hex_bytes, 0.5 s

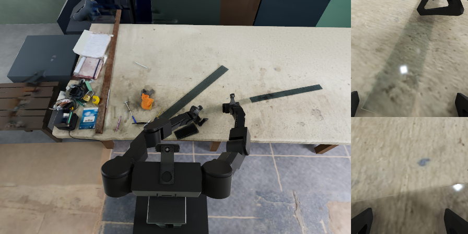R 394 1261 824, -10 69 72, 99 0 13, 73. L 200 1266 750, 75 45 48, 54 -1 -84, 99. Camera 1278, 0 87 50, 100 0 0

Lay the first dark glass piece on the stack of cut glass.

80380380280080080046880E7E87FA8108118165E8
